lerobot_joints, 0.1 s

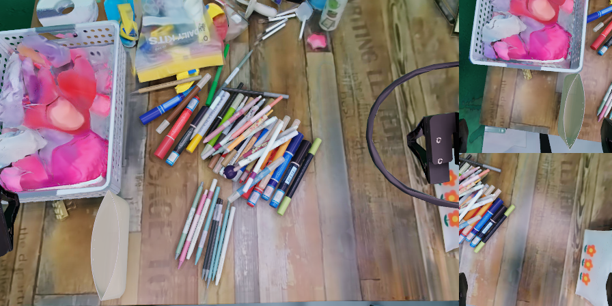R joints -12 77 97 -84 -6 -12, 275 -269 313, 45 2 -89, 2 -100 -1, 98. L joints 13 76 98 -85 5 11, 268 275 318, 46 1 -89, 2 -100 -1, 98. Camera 157 8 723, 31 -5 -95, -15 -99 0
{"right_j1.pos": -12.0, "right_j2.pos": 77.1, "right_j3.pos": 97.3, "right_j4.pos": -84.1, "right_j5.pos": -6.2, "right_j6.pos": -11.6, "right_grip.pos": 100, "left_j1.pos": 12.8, "left_j2.pos": 76.1, "left_j3.pos": 97.5, "left_j4.pos": -84.6, "left_j5.pos": 5.2, "left_j6.pos": 10.9, "left_grip.pos": 100}

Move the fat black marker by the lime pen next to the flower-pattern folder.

{"right_j1.pos": -9.4, "right_j2.pos": 76.7, "right_j3.pos": 95.6, "right_j4.pos": -83.3, "right_j5.pos": -4.2, "right_j6.pos": -8.4, "right_grip.pos": 100, "left_j1.pos": 9.6, "left_j2.pos": 76.9, "left_j3.pos": 96.1, "left_j4.pos": -82.3, "left_j5.pos": 3.7, "left_j6.pos": 9.0, "left_grip.pos": 100}
